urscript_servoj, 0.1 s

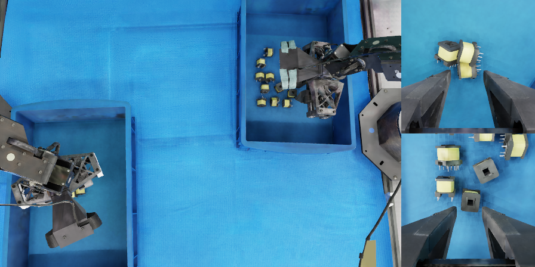R joints -28 -9 61 18 26 -43, 95 -238 37, 0 26 -96, 100 0 0, 23. L joints -23 -1 48 -8 48 48, -110 249 41, -6 11 -99, -42 90 12, 30. Camera -163 9 802, 21 -4 -98, 0 -100 4
servoj([-0.4808, -0.1584, 1.0580, 0.3098, 0.4504, -0.7483]) # right
rq_move(159) # right
servoj([-0.3933, -0.0116, 0.8311, -0.1323, 0.8332, 0.8398]) # left
rq_move(130) # left

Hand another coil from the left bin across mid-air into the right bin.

servoj([-0.4815, -0.1882, 1.0422, 0.2920, 0.4805, -0.7193]) # right
rq_move(157) # right
servoj([-0.3927, 0.0121, 0.8390, -0.1357, 0.8022, 0.8470]) # left
rq_move(127) # left
